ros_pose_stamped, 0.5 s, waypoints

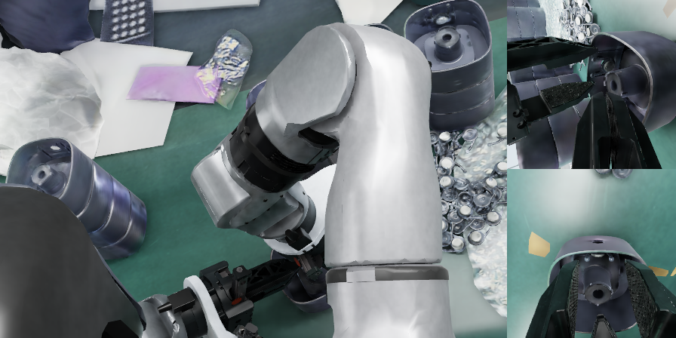R 207 -78 51, 3 -15 -99, -95 -32 1, 32. L 186 -34 57, 38 -80 -47, -22 41 -88, 0. Camera -48 -193 702, 47 25 -84, -9 -94 -33
right_pose: {position: {x: 0.2066, y: -0.0777, z: 0.0512}, orientation: {x: 0.810, y: -0.582, z: 0.057, w: 0.050}}
right_gripper: {position: 0.0325}
left_pose: {position: {x: 0.1857, y: -0.0340, z: 0.0571}, orientation: {x: -0.198, y: 0.833, z: -0.505, w: 0.110}}
left_gripper: {position: 0.0000}

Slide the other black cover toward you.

right_pose: {position: {x: 0.2058, y: -0.0781, z: 0.0491}, orientation: {x: 0.808, y: -0.584, z: 0.052, w: 0.051}}
right_gripper: {position: 0.0310}
left_pose: {position: {x: 0.1870, y: -0.0371, z: 0.0566}, orientation: {x: -0.195, y: 0.833, z: -0.505, w: 0.113}}
